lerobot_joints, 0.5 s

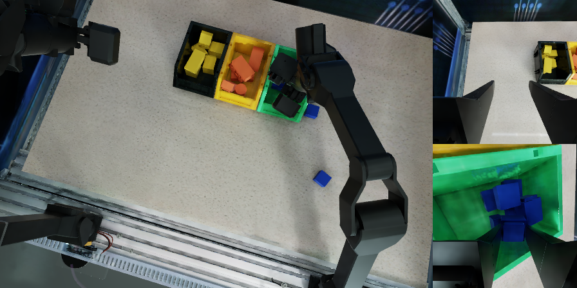R joints 22 131 109 -45 10 -53, 508 -130 65, 42 0 -91, 87 -29 40, 30. L joints 3 90 94 -60 2 4, 394 323 262, 56 -1 -83, -2 -100 0, 50. Camera 150 0 750, 19 5 -98, 26 -97 0
{"right_j1.pos": 22.3, "right_j2.pos": 131.4, "right_j3.pos": 109.4, "right_j4.pos": -44.9, "right_j5.pos": 9.6, "right_j6.pos": -52.6, "right_grip.pos": 35, "left_j1.pos": 3.3, "left_j2.pos": 89.8, "left_j3.pos": 93.9, "left_j4.pos": -59.7, "left_j5.pos": 2.3, "left_j6.pos": 3.7, "left_grip.pos": 58}

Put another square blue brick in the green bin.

{"right_j1.pos": 23.0, "right_j2.pos": 126.0, "right_j3.pos": 109.0, "right_j4.pos": -50.2, "right_j5.pos": 9.9, "right_j6.pos": -51.4, "right_grip.pos": 47, "left_j1.pos": 3.3, "left_j2.pos": 89.8, "left_j3.pos": 93.9, "left_j4.pos": -59.7, "left_j5.pos": 2.3, "left_j6.pos": 3.7, "left_grip.pos": 59}
